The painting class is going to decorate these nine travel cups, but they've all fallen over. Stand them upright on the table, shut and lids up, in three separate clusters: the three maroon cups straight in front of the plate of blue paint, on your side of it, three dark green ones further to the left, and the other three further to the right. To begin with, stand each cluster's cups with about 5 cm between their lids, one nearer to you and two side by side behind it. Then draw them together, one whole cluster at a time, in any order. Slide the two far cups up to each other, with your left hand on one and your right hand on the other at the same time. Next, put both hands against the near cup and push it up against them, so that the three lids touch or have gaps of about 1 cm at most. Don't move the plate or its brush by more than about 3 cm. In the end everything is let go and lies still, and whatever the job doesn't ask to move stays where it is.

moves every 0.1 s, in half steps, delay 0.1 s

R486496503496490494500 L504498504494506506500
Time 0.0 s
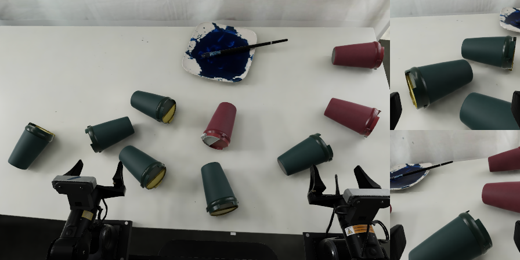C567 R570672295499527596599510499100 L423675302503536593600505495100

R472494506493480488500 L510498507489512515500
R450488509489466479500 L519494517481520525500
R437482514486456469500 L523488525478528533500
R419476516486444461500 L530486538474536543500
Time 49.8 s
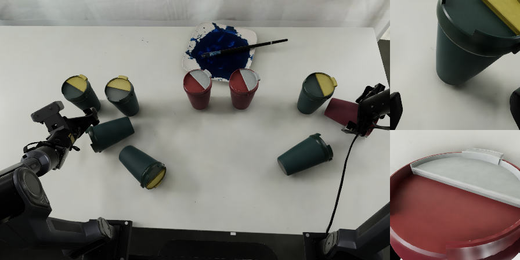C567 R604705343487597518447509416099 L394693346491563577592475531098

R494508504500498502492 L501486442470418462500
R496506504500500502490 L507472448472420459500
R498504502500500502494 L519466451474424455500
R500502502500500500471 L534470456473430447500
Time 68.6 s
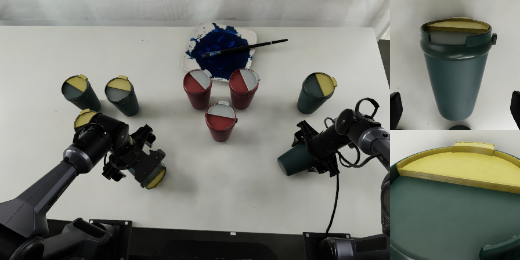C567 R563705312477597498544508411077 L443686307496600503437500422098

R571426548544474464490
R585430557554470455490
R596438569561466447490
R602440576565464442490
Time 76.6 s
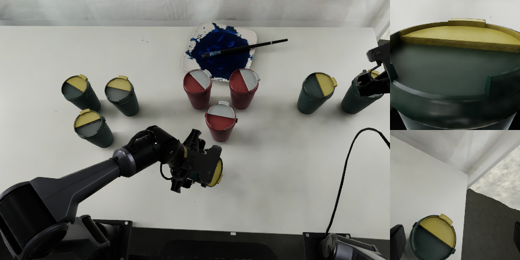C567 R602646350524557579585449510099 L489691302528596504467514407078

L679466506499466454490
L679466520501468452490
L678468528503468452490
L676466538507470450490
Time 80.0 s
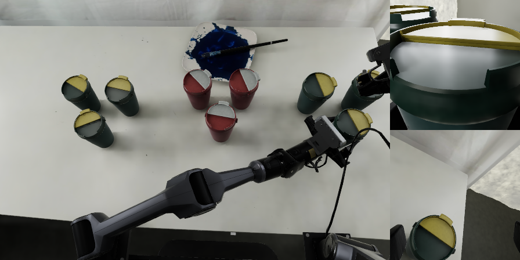C567 R602646350524557579585449510099 L594695329587517546546500411078

hold
R516516493490500503460 L500500500500500500522
R529534484480502503460 L498500500500500500522
R554560471468502504460 L498498500500500500516
R570586464458500506460 L496492508
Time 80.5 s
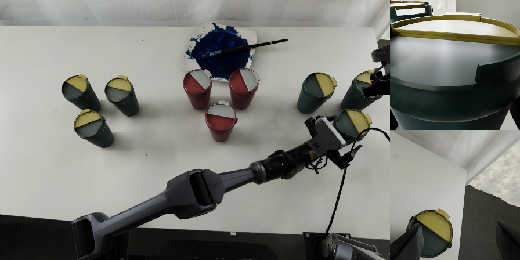C567 R605647348525560576586450512060 L594696327588518545546500411098

R586610457458498508460 L493484510
R594622455461496510463 L488482507
R584638467467496526479 L480478497
R571650480472498544500 L472468494504498494500
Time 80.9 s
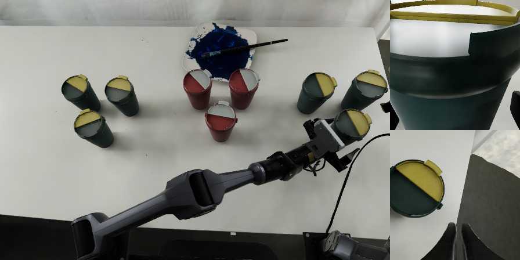C567 R620663341523576561587456521002 L593699326587521544545500411098

R542652504484498567500 L455464486504496494500
R521646521493498583500 L441464479504496494500
R498626540507496590500 L417490491502484504500
R485606551517496593500 L400516502501474512500
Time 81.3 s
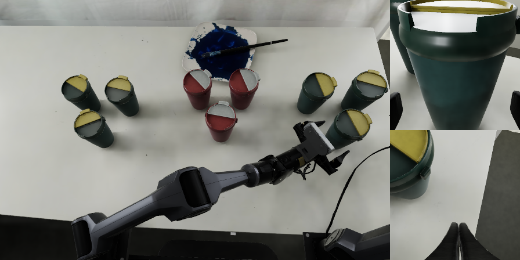C567 R629686342495584554597490524000 L584698324586523546547501412098

R473584562527496585500 L397522552497464516460
R466570566530496578500 L397518596495456516460
R455554561525496557500 L411504631494454508460
R449542553518496539500 L418496655492452502460
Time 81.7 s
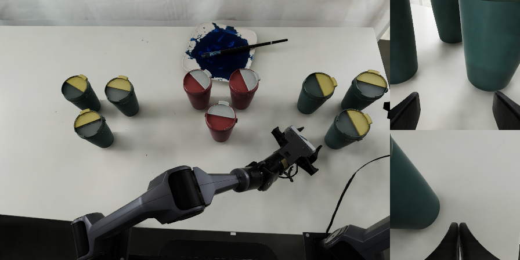C567 R627701351461567563592530525000 L568704329574532559561504421059

R460522532509498522500 L440500650494458498460
R471510518505496512500 L461508634496464496464
R482504507502498508500 L487518597498476498480
R486506503500498506500 L504520566498488500500
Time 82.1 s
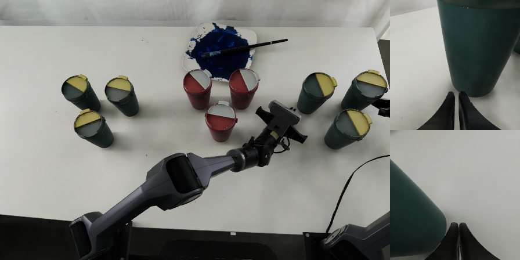C567 R623705356455559566589538527000 L560704352559534573578500437001

R488506501500498506500 L508512536
R490506499500498506500 L505504518
R490506499 L501498510
R492504498 L497496510
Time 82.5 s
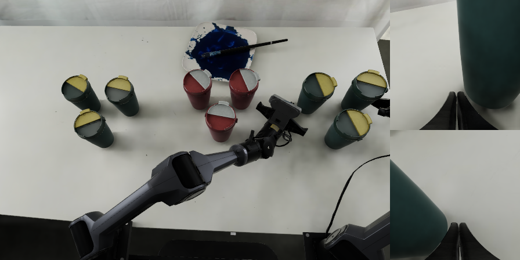C567 R622705357454559567588539527000 L561707357557535574579500439000

R494504498 L497496510
L496496508
L498496506
L498498504
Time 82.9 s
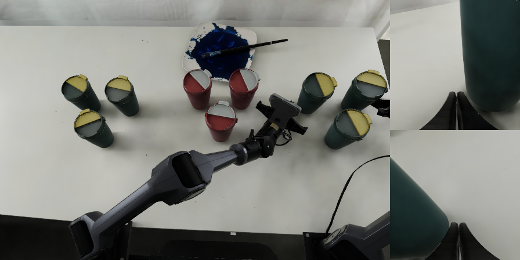C567 R622705357453558567588539528000 L561706358557534575580500440000

hold
hold
hold
hold
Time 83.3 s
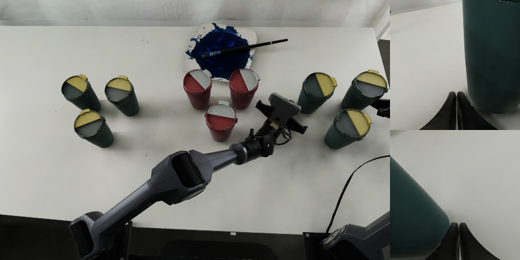C567 R622705356453558566588540528000 L560706358557534575580500440000

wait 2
R490500501 L512500497
R480500501 L522500497
R470498502 L534500494
R466494506 L540502494
R472490508 L538502490
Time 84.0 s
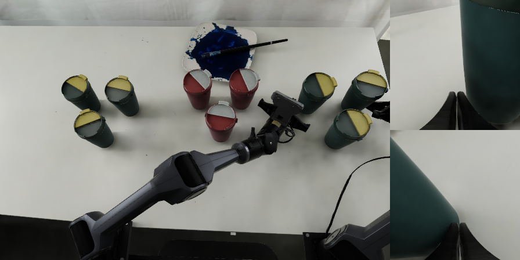C567 R617707356451557565586542528000 L563706360556534576581500441000

R478488507 L533504486
R482490507 L529502484
R486490507 L527502484
R488490507 L525500483
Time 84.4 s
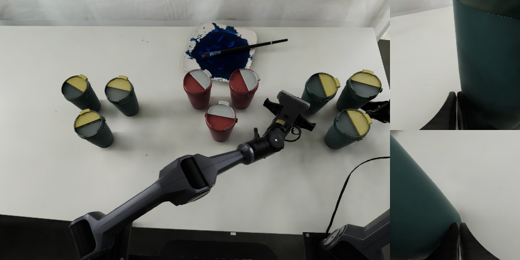C567 R613707356451558566587542527000 L567706360555534576581500442000

R492488504 L523500483
R496488504 L517500483
R498488504 L515500485
R500488504 L513500485
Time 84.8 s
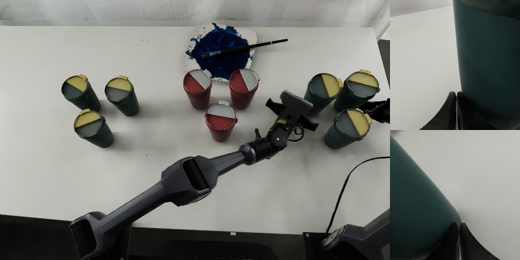C567 R612707356451558566587542527000 L568706360555534576581500442000

R500490504 L511500485
R500492504 L511500485
R502494502 L511500485
L509500487
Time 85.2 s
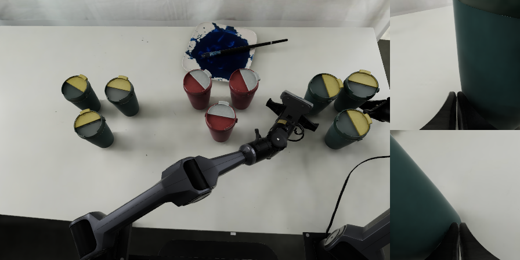C567 R612706356452558566587540528000 L569706360555534576581500441000

L507500490
L504498496
hold
hold
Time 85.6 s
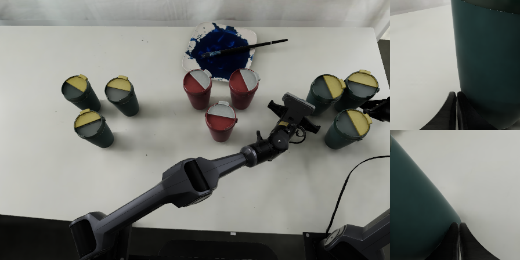C567 R612705357452558566587540528000 L570706358556534576580500440000

hold
R512494491 L494496498
R521488481 L490496497
R527484452498496498500 L483494489
R534482426496492496500 L481484481
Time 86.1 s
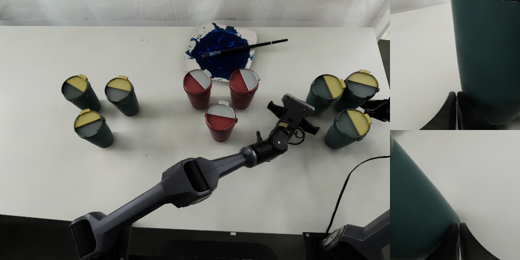C567 R613704355453558567588539528000 L569707357556535575580501440000

R512490389492484494500 L485478455498508498500
R487500365488480493500 L490474434498516500500
R454500350486478493500 L509478401498530500500
R436494349485480491500 L529482378496542500500
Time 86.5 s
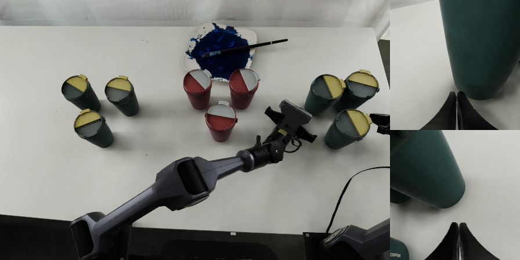C567 R615702339451562561587538531000 L567706349560537571576501435000

R427494366485482491500 L541486364494546502500
R425496380487482491500 L542488357494546502500
R434514426492486492500 L541494378496538504500
R444530465494490492500 L542502398496534504500
